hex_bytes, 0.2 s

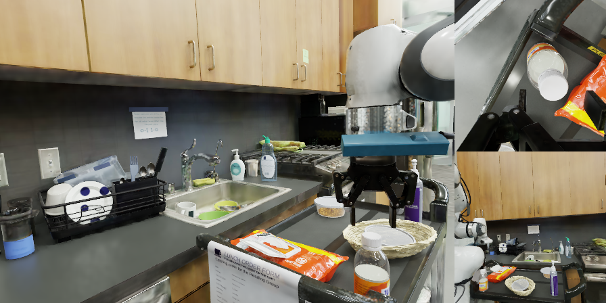R 260 207 497, 0 100 0, -95 0 30, 63. Camera 377, -1 12 99, 100 6 0

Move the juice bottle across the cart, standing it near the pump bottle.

81A7F88BA8008008004BD
